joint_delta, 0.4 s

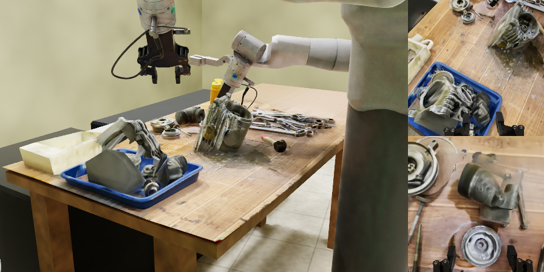R joints 20 18 -27 -87 70 59 -52, 503 -193 26, 46 0 -89, 0 -100 0, 69. L joints 33 77 -33 -115 -40 36 -59, 360 272 242, 31 -59 -74, -88 -47 1, 36. Camera -85 950 373, 45 -84 -30, -88 -47 0

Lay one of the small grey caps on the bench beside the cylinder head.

R535527441546522448527470
